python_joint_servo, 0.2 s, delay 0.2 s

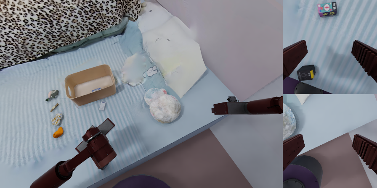R joints 150 -60 -96 -112 32 112 16, 544 -379 200, 34 0 -94, 0 -100 0, 76. L joints 41 90 -36 -104 5 117 -99, 443 211 98, 18 22 -96, 75 -67 -1, 70. Base. Head 0 60. Camera 295 -1 784, 50 0 -87, 0 -100 0
right.servo_j([2.611, -1.049, -1.667, -1.956, 0.567, 1.948, 0.285])
right.gripper.move(0.076)
left.servo_j([0.723, 1.579, -0.626, -1.814, 0.090, 2.035, -1.729])
left.gripper.move(0.070)
base.move(0.000, 0.000, 0.000)
head.move(0.000, 1.051)

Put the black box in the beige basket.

left.servo_j([0.942, 1.590, -0.454, -1.860, 0.316, 2.036, -1.938])
left.gripper.move(0.069)
